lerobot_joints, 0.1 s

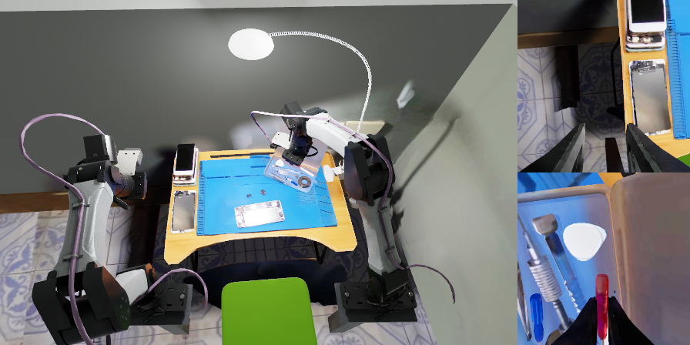R joints 25 133 110 -58 1 -33, 442 -109 44, 14 5 -99, 84 -53 10, 7. L joints 14 63 54 -56 8 12, 252 350 177, 45 -3 -89, -1 -100 2, 30. Camera -179 45 891, 56 -3 -83, -2 -100 3
{"right_j1.pos": 24.9, "right_j2.pos": 133.3, "right_j3.pos": 109.8, "right_j4.pos": -58.0, "right_j5.pos": 1.2, "right_j6.pos": -33.4, "right_grip.pos": 8, "left_j1.pos": 14.1, "left_j2.pos": 62.8, "left_j3.pos": 54.4, "left_j4.pos": -55.8, "left_j5.pos": 7.7, "left_j6.pos": 12.5, "left_grip.pos": 33}

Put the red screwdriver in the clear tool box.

{"right_j1.pos": 24.9, "right_j2.pos": 133.7, "right_j3.pos": 108.1, "right_j4.pos": -56.0, "right_j5.pos": 1.1, "right_j6.pos": -33.8, "right_grip.pos": 3, "left_j1.pos": 14.1, "left_j2.pos": 62.8, "left_j3.pos": 54.4, "left_j4.pos": -55.8, "left_j5.pos": 7.7, "left_j6.pos": 12.5, "left_grip.pos": 34}
